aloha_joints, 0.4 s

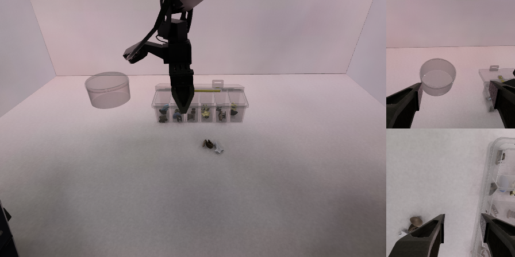R joints 42 39 -10 -2 62 -51, 359 40 81, -1 -1 -100, 99 10 -1, 34. L joints -5 -55 61 -5 19 0, 270 268 335, 90 -12 -42, -9 -99 10, 69. Camera -101 11 337, 81 1 -59, 1 -100 -1
[-0.087, -0.964, 1.058, -0.087, 0.335, -0.003, 1.00, 0.727, 0.679, -0.178, -0.031, 1.078, -0.895, 0.50]

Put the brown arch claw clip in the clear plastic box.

[-0.087, -0.964, 1.058, -0.087, 0.335, -0.003, 1.00, 0.722, 0.510, 0.117, -0.033, 0.942, -0.984, 0.63]
